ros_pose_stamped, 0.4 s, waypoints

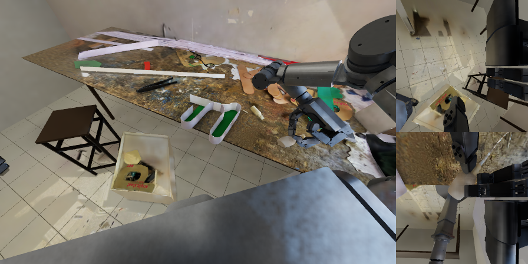R 245 -489 102, -9 59 -80, 99 -3 -13, 9, tips -112 -57 137, -113 -80 132, -70 -76 125, -51 -80 42, -35 -101 41. L 404 671 101, -5 10 -99, 29 95 8, 83, tips -107 40 151, -144 128 148, -122 149 150, -47 84 40, -29 104 41. Base. Head -14 52. Camera 34 -16 568, 59 -15 -79, -25 -97 0
right_pose: {position: {x: 0.2453, y: -0.4886, z: 0.1018}, orientation: {x: -0.694, y: -0.646, z: -0.178, w: 0.261}}
right_gripper: {position: 0.0090}
right_thumb: {thumb_x: -0.1116, thumb_y: -0.0569, thumb_z: 0.1369}
right_index: {index_x: -0.1130, index_y: -0.0804, index_z: 0.1320}
right_middle: {middle_x: -0.0700, middle_y: -0.0764, middle_z: 0.1248}
right_ring: {ring_x: -0.0514, ring_y: -0.0800, ring_z: 0.0419}
right_little: {little_x: -0.0347, little_y: -0.1012, little_z: 0.0412}
left_pose: {position: {x: 0.4042, y: 0.6710, z: 0.1010}, orientation: {x: -0.145, y: -0.988, z: -0.044, w: 0.032}}
left_gripper: {position: 0.0835}
left_thumb: {thumb_x: -0.1071, thumb_y: 0.0399, thumb_z: 0.1514}
left_index: {index_x: -0.1444, index_y: 0.1280, index_z: 0.1475}
left_middle: {middle_x: -0.1221, middle_y: 0.1490, middle_z: 0.1497}
left_ring: {ring_x: -0.0471, ring_y: 0.0840, ring_z: 0.0396}
left_little: {little_x: -0.0286, little_y: 0.1036, little_z: 0.0407}
base: {forward: 0.0000, left: 0.0000, turn_left: 0.000}
head: {pan: -0.251, tilt: 0.900}

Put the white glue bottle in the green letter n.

right_pose: {position: {x: 0.3241, y: -0.4280, z: 0.0844}, orientation: {x: -0.758, y: -0.539, z: -0.335, w: 0.147}}
right_gripper: {position: 0.0072}
right_thumb: {thumb_x: -0.1110, thumb_y: -0.0562, thumb_z: 0.1377}
right_index: {index_x: -0.1131, index_y: -0.0805, index_z: 0.1321}
right_middle: {middle_x: -0.0695, middle_y: -0.0757, middle_z: 0.1243}
right_ring: {ring_x: -0.0516, ring_y: -0.0801, ring_z: 0.0414}
right_little: {little_x: -0.0349, little_y: -0.1013, little_z: 0.0406}
left_pose: {position: {x: 0.4043, y: 0.6711, z: 0.1012}, orientation: {x: -0.144, y: -0.988, z: -0.044, w: 0.032}}
left_gripper: {position: 0.0814}
left_thumb: {thumb_x: -0.1068, thumb_y: 0.0390, thumb_z: 0.1518}
left_index: {index_x: -0.1446, index_y: 0.1282, index_z: 0.1475}
left_middle: {middle_x: -0.1223, middle_y: 0.1492, middle_z: 0.1497}
left_ring: {ring_x: -0.0472, ring_y: 0.0840, ring_z: 0.0394}
left_little: {little_x: -0.0286, little_y: 0.1036, little_z: 0.0406}
head: {pan: -0.249, tilt: 0.898}
